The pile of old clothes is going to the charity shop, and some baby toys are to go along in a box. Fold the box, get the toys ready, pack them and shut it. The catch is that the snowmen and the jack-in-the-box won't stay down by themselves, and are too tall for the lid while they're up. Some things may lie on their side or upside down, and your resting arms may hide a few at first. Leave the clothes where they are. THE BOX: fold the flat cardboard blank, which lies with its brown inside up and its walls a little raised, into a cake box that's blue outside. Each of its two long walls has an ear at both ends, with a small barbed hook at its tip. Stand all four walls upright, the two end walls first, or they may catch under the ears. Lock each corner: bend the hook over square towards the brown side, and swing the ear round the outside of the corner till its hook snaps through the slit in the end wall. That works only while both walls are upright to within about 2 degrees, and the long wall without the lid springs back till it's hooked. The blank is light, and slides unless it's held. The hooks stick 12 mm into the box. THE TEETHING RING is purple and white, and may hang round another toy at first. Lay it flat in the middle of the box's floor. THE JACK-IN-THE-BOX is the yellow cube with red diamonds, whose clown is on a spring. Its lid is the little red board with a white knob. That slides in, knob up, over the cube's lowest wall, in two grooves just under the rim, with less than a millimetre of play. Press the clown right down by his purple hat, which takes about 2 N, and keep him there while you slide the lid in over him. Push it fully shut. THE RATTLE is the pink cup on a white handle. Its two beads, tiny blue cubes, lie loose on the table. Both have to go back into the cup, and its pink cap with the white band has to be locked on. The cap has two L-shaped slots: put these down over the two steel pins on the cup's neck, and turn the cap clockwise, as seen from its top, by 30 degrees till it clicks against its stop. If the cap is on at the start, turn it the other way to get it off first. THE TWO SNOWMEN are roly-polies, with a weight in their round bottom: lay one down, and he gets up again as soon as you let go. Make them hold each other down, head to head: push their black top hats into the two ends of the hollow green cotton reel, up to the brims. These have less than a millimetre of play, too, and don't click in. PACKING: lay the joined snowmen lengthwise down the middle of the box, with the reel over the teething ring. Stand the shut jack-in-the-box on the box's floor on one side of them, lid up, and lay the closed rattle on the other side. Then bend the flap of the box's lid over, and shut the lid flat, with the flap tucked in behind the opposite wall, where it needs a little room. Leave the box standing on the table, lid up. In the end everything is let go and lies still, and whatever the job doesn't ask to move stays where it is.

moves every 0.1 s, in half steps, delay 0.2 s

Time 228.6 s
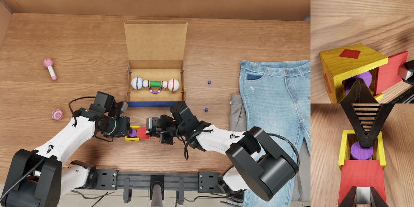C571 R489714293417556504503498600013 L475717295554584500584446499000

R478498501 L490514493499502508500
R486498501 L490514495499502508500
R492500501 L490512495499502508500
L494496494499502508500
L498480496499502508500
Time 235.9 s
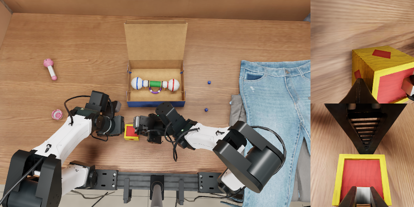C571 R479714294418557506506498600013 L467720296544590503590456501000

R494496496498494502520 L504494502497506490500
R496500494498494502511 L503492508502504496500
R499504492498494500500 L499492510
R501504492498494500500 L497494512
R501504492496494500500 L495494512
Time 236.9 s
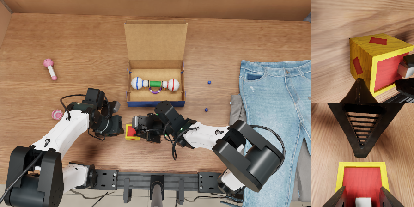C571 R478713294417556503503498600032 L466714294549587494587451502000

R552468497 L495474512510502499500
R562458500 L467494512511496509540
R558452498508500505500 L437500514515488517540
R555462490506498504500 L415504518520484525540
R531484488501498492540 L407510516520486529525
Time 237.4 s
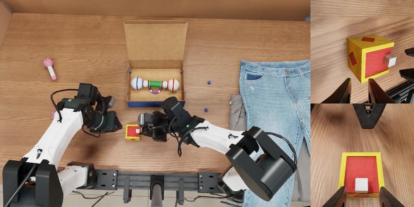C571 R485708295418557503503499600032 L462708297549587501587451503039

R505496490501500484540 L402516508518486531515
R484500499503500480531 L402522502514488533500
R473494512509504477513 L402522502514488533500
R475500516508506473506 L402522502514488535500
R479508513506508470500 L402522500512488533500
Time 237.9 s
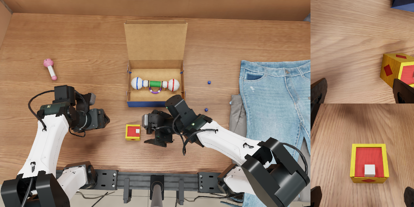C571 R487706292423563499501503600081 L446708302536592517592462508064

R479508517506510470500 L404522498512486533500
R477508518506510470500 L404522500512486533500
R479506519506510470500 L408522496510486531500
R487506517507510480500 L408520496510486531500
R495504518507510488500 L410522496508486532500
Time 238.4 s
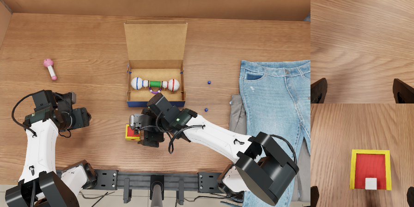C571 R482706292436577498500502600084 L427710307517593533596476516064

R503504514506510494500 L415522493506486528500
R503502510504508496500 L441522488499490520500
R503502508504508496500 L453526483497490516500
R500502506504506496500 L459526485497490514500
R500500506502506498500 L459524485497490514500
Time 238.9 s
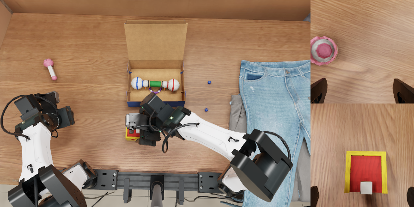C571 R481707293441581501502501600084 L410710310499590544597490523064

R500498504 L467524484497492512500
L473524484497492510500
L477524483495492508500
L479522483494492506500
L481522483494492506500
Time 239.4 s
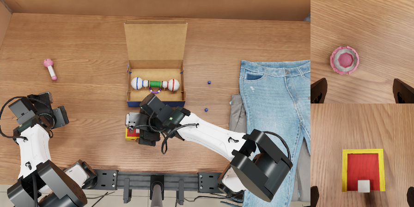C571 R481707294442582503505500600084 L402711311490587548596496528064

L481522485494492506500
L483522485494492506500
L489522483492494505500
L495520480492494505500
L497520480492496503500
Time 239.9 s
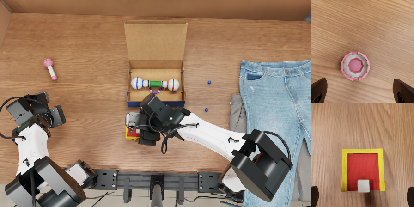C571 R481707294442582503505500600084 L399711312487586549595498530064

L497520480492496503500
L497520482494496502500
L499520482494496502500
L499516486494496502500
L497508492
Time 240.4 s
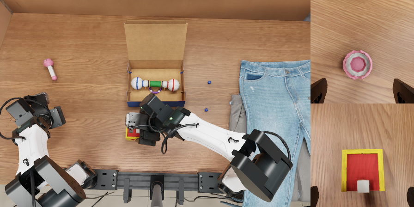C571 R481707294442582503505500600084 L399712311486587548595498530064

L496502496
hold
hold
hold
hold
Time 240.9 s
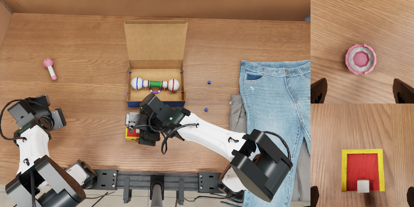C571 R481707294442582503505500600084 L398714309485588546595500531064

hold
R490518501498496500500 L499518510
R482534501498494500500 L495532518
R482544497494494498500 L499540516
R487552491492494495500 L503538510496498496500
R487546491494496494500 L503528512
R488540493496496496500 L505524512
R491538493496498494500 L507522512
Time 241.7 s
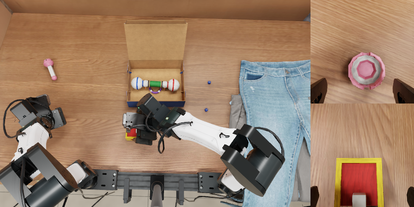C571 R477711295440580503503499600084 L396719312483587547595501533064

R494538494494500494500 L507520510
R498534494494500494500 L509516507
R498534496494500494500 L509514507
R496532496496500494500 L507514510
R494534496496500494500 L507516510
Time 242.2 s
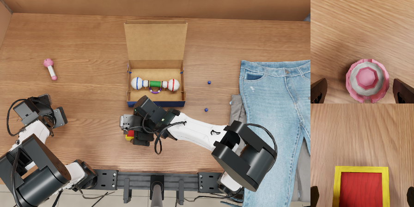C571 R475714295440580502501499600084 L395723314483587546594501533064

R498530496494502494500 L507512508
R502526498494502494500 L508508505
R504522498496502494500 L508504503
R504520498496502494500 L508502503
R504522498496502494500 L508502503
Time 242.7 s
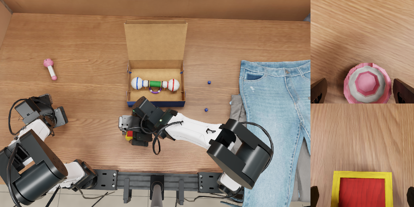C571 R473716294440580501500499600084 L395724314483587546594501533064

R504522498496502494500 L508504503
R504518498496502496495 L506502504500502498495
R504510498498502498495 L504502502500502498495
R502504500500502498490 L502500502500500498490
R504504498500500498490 L502500502500500498490
R504504500500500498490 L502500502500500498490
